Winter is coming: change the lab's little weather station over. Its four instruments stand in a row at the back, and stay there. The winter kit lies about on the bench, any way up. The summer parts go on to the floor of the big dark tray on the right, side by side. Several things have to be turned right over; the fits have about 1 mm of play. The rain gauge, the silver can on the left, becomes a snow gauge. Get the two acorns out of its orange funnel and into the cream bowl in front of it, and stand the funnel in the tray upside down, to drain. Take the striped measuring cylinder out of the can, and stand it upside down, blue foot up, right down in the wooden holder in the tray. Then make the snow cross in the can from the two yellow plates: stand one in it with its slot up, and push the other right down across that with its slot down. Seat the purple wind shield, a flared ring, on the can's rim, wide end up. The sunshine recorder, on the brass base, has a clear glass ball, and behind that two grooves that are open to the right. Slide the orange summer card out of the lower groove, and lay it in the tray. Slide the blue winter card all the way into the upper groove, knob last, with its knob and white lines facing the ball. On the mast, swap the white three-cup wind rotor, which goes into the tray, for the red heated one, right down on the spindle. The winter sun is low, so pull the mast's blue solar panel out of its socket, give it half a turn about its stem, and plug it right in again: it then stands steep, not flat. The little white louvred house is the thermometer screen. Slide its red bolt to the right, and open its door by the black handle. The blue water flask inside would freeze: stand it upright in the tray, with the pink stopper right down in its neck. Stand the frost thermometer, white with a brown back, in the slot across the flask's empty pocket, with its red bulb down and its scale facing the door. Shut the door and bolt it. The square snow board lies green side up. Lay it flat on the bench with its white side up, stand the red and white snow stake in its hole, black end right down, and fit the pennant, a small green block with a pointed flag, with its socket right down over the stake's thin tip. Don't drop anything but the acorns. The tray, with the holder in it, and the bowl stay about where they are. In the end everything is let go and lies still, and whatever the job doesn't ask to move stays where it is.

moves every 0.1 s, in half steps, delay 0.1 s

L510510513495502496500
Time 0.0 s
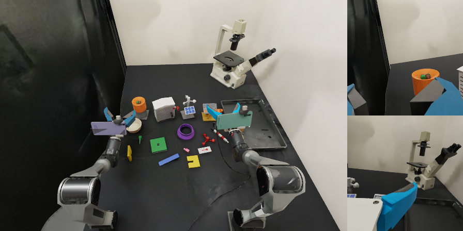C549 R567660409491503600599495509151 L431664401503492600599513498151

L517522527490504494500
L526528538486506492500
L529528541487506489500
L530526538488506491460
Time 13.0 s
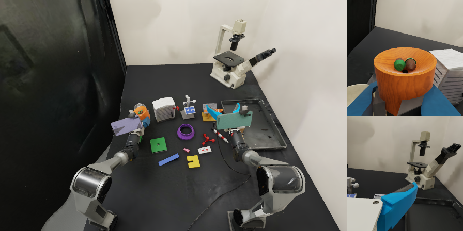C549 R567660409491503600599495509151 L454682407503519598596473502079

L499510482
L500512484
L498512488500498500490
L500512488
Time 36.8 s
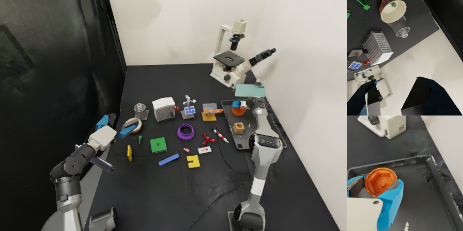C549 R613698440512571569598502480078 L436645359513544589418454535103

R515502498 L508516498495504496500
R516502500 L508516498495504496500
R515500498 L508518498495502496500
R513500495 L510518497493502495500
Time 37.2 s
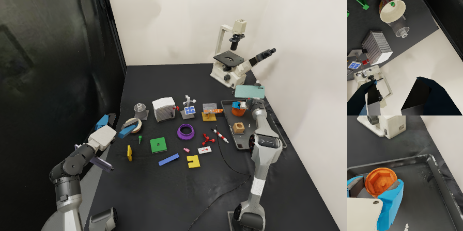C549 R613699440513570570598502480078 L436645359513544589418454535103

R513500495 L509518495493502495500
R512500493 L507518496495502496500
R512500493 L507518496494502497500
R512500493 L507518496494502497500
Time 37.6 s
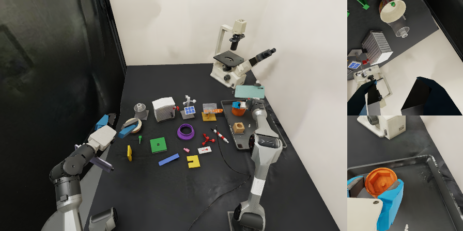C549 R613699440513570570598502480078 L436645359513544589418454535103

R512500493 L508518498494502497500
R512500493 L508518498495504496500
R512500493 L507516496495504496500
R510500494 L510516497495504496500
R508500493 L510518497493502495500
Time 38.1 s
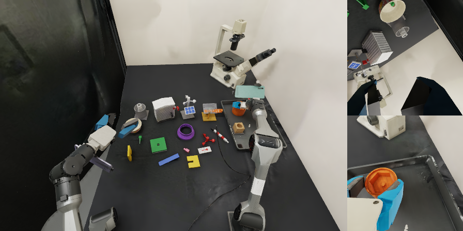C549 R614699441513569571598501480078 L436645359513544589418454535103

R506500494 L510520497493502495500
R503500496 L509518495494502494500
R503500496 L507518496495502496500
R503500496 L508518498494502497500
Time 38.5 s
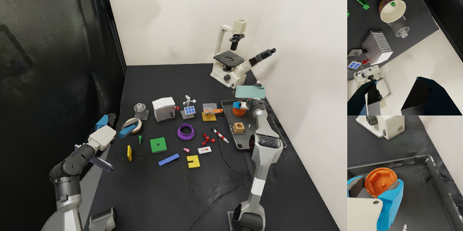C549 R614699440513569571598501480078 L436645359513544589418455535103

R503500496 L510520497494504497500
R503500496 L508518498494502497500
R503500496 L507518496495502496500
R503500496 L507518496495502496500
R503500496 L505518497495502496500
R502500495 L508518498494502494500
R500500496 L508520498493502495500
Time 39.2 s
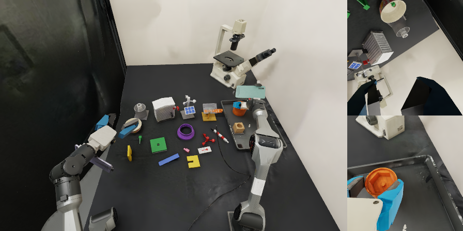C549 R615699440514569571598501480078 L436645359514544589418454535103

L508520498493502495500
L508518498495502496500
L505516497495502496500
L505518497495502496500
R496504497498500501520 L506518499495502496500
R495506496497500502520 L508518498495502496500
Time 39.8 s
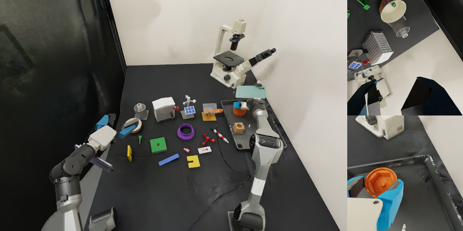C549 R615699440514570570598501480081 L436645359514544589418454535103

R495502491497500502513 L508518498495502496500
R494494490 L506518499495502496500
R492488490 L506520499493502495500
R491482489 L506520499493502495500
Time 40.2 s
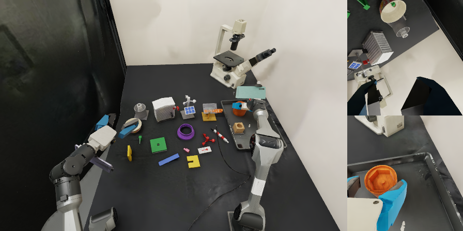C549 R615700438513571569598500480097 L436645359514544589418454535103

R491478484 L505518497495502496500
R491476480 L505518497495502496500
R489474476 L508518498495502496500
R489472476 L508518498495502496500
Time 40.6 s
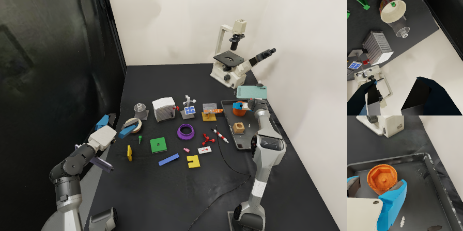C549 R614697436514571569598500480097 L436645359514544589418454535103

R491480484 L508518498494502494500
R493488495 L506518499494502494500
R495496498 L506518499494502494500
R493502499 L508518498495502496500
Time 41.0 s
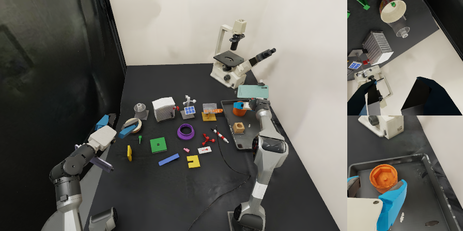C549 R614693433514571569598500481097 L436645359514544589418454535103

R493502499 L508518498495502496500
R494500501 L508518498495502496500
R494498501 L505518497495502496500
R494498501 L505518497494502494500
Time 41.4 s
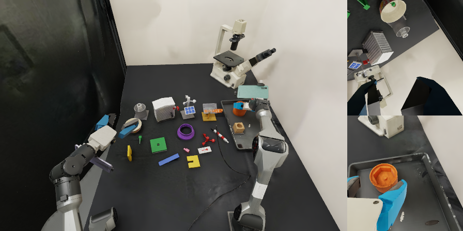C549 R614694432514571569598500481097 L436645359514544589418454535103

R494498501 L506520499493502495500
R495496503 L508520498494502497500
R495496503 L510518497495502496500
R495496503 L507518496495502496500
R493496504 L505518497495502496500
R493496504 L504520500493502495500
R483484491 L506520499493502495500
R474474478501496502500 L508518498495502496500
R452470472502490503500 L508518498495502496500
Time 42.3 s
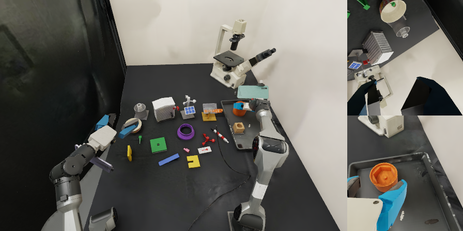C549 R614693431514571569598500481097 L437645359514544589418454535103

R437472473504486503500 L507518496494502494500
R428480481506484503491 L505518497494502494500
R427486488508484502491 L508518498495502496500
R425488493509482504482 L508518498494502497500
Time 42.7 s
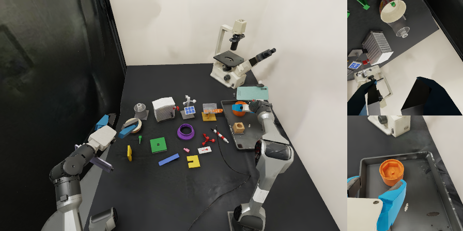C549 R607690425509571570599500487091 L436645359513544589418454535103

R425488493511484503482 L508518498493502495500
R428486494511486503482 L505518497494502494500
R428484494512486500482 L507518496495502496500
R430484493512488500482 L508518498495504496500
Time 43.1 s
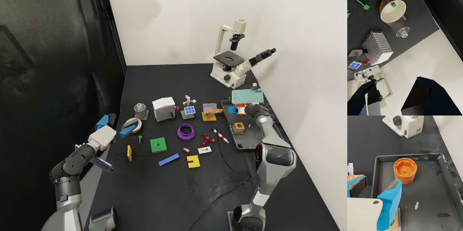C549 R596689422502568573600502496065 L436645359513544589418454535103

R431484490512488500482 L510518497494504497500
R434488493512490500482 L510520497494504497500
R440490494510492501488 L510520497494502494500
R451492498510494501495 L508518498494502494500
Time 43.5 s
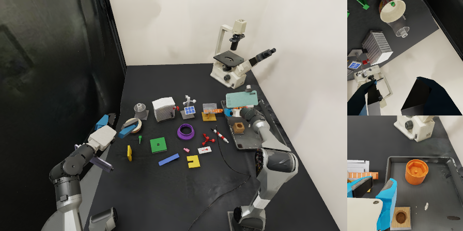C549 R587688419497565576600501503039 L436645359514544589418454535103

R460496506507496501500 L507520496493502495500
R470500512506498499500 L507520496493502495500
R474502515 L510520497494502494500
R476506514 L508518498495502496500
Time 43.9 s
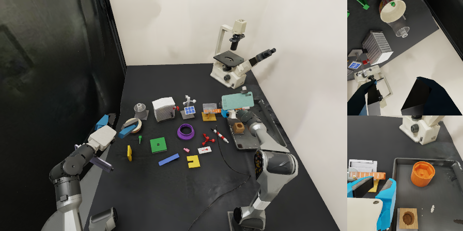C549 R581688419496563578600500506036 L436645359514544589418454535103

R481508511 L508518498494502497500
R484512513 L505520497493502495500
R488518516 L505518497494502494500
R487518518 L505518497495502496500
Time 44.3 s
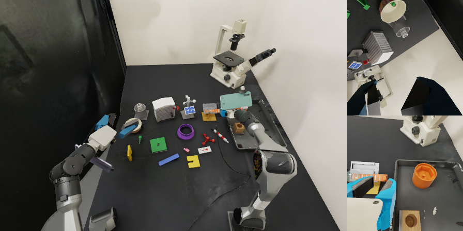C549 R580688420496562579600500506036 L436645359514544589418454535103

R488512516 L508518498495502496500
R488502516 L510518497495502496500
R490496515 L508518498495502496500
R490496515 L506520499494502494500
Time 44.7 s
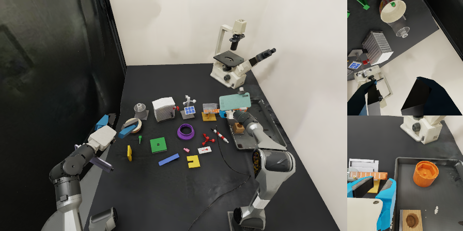C549 R580691420496563578600500506036 L436645359514544589418454535103

R489498513 L506520499493502495500
R489498513 L506520499494502497500
R491498509 L508518498495502496500
R495498507 L507518496495502496500
R495498507 L505518497495502496500
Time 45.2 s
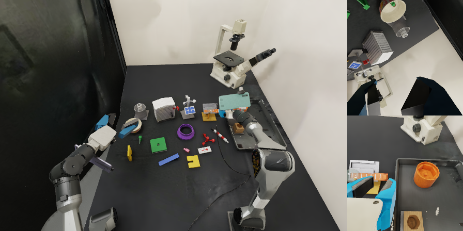C549 R579690421496562578600500506036 L436645359514544589418454535103

R497498506 L506520499493502495500
R497500506 L508520498493502495500
R496500505 L508518498495502496500
R496500505 L508518498495502496500
R496500505 L507518496495502496500
R496500505 L506518499494502494500
R496500505 L506520499493502495500
R496500505 L508518498495502496500
R497500504 L508518498495502496500
L506518499495502496500
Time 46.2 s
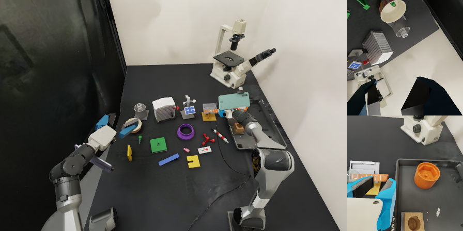C549 R578690422495562578600500506036 L436645359514544589418454535103

L506518499494502494500
L506518499494502494500
R501510513 L508518498495502496500
R501518522 L508518498495502496500
R499520523 L508518498495502496500
R497518520 L506518499494502494500
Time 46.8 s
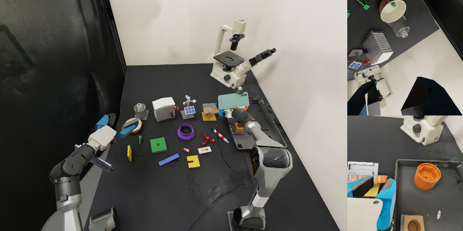C549 R579692424496562578600500505036 L436645359514544589418454535103

R496514518 L506520499494502494500
R498510517 L508518498494502497500
R497508515 L508518498494502497500
R499508514 L505518497495502496500
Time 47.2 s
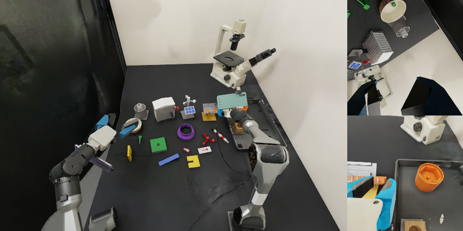C549 R578695427496562578600500505036 L437645359514544589418454535103

R497510515 L505516497495502496500
R498508513 L506518499495502496500
R498506508 L508518498495502496500
R497502504 L508518498495502496500
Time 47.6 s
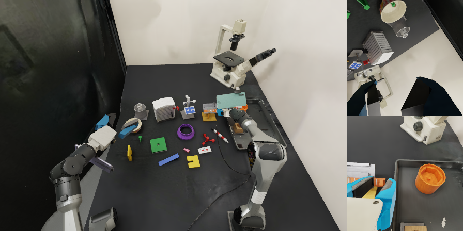C549 R578697429496562578600500505036 L437645359514544589418454535103

L506518499494502494500
L506518499494502494500
L506518499495502496500
L508518498495502496500
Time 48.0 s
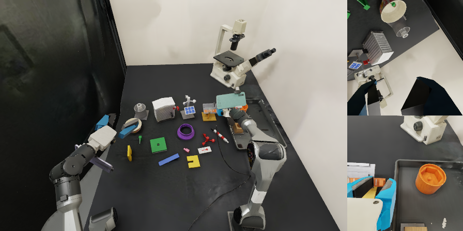C549 R578697429496562578600500505036 L437645359514544589418454535103

L508518498495502496500
L506518499494502494500
L506518499494502494500
L506518499495502496500
L508518498495502496500
L508518498495502496500
L506518499495502496500
R500500500500500500492 L505518497494502494500
R502500499500500500492 L505518497494502494500
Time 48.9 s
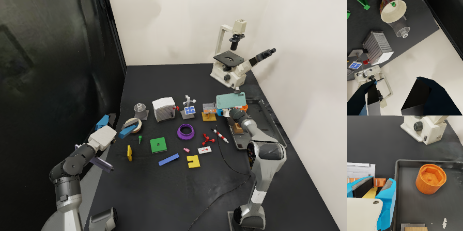C549 R578697429495562578600500505034 L437645359514544589418454535103

R510500501500500500485 L508518498495502496500
R519500501500500500485 L508518498494502497500
R525500500500500500486 L508520498494502497500
R535504497498500501489 L506518499495502496500
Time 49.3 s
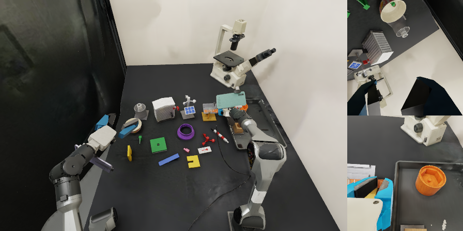C549 R579696430495561579600500506014 L436645359514544589418454535103

R546506497498500501492 L506516499495502496500
R555506497498500501493 L505516497495502496500
R561506498498498501495 L508516498495502496500
R561506498498498501495 L508518498495502496500
